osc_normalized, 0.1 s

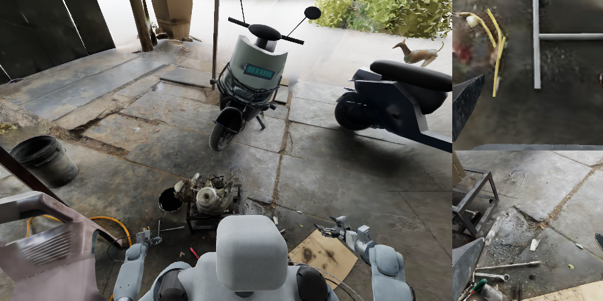R 297 -457 525, 76 29 -58, 36 -93 1, 101. L 366 545 103, 56 5 -83, 14 -99 4, 101. Camera -104 64 1456, 70 -2 -71, -2 -100 1

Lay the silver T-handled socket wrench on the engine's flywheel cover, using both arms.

[0.000, 0.000, 0.000, 0.000, 0.000, 0.000, -1.00, -0.003, 0.000, -0.019, 0.005, 0.003, -0.006, -1.00]
